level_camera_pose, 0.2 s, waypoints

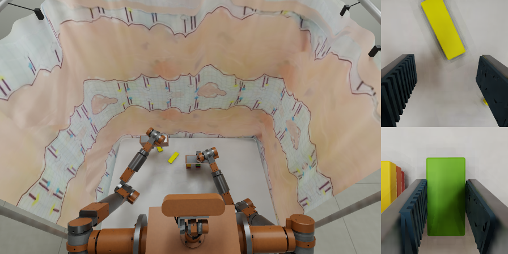R 64 1291 637, -1 92 38, 100 0 2, 28. L -195 1250 718, 0 97 26, 100 0 2, 48. Camera 1336, 1 82 57, 100 -1 0
R516823409499592538600500502028 L451812429500597526600500502048

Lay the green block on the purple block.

R516823409499592538600500502048 L451812429500597526600500502047
